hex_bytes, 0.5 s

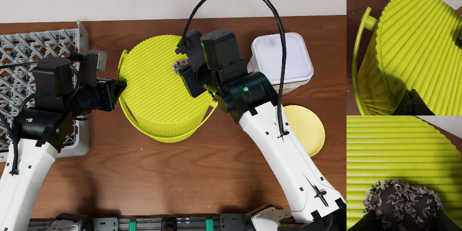R 38 600 326, -41 72 57, 81 0 58, 44. L -127 604 283, 60 56 57, 79 -52 -32, 0. Camera 885, 0 95 32, 100 0 0

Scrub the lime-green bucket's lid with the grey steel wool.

7079F9712812800813951800800800800800800FFF
